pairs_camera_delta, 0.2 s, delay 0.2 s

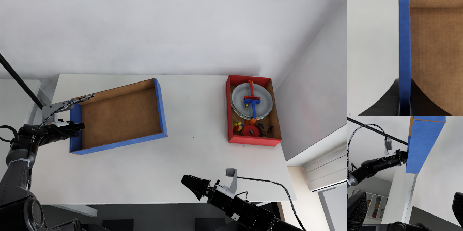R 44 187 635, -87 -40 30, 20 26 94, 93. L -356 45 801, 14 -8 99, 96 -22 -15, 9. Camera 850, 3 -48 -87

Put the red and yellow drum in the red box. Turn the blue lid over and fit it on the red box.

R: position x=-8 y=-6 z=-9 rotation rx=+2.0 ry=-2.2 rz=+0.0 grip=+1 | L: position x=+0 y=-10 z=-1 rotation rx=+1.9 ry=+0.6 rz=-1.9 grip=-9
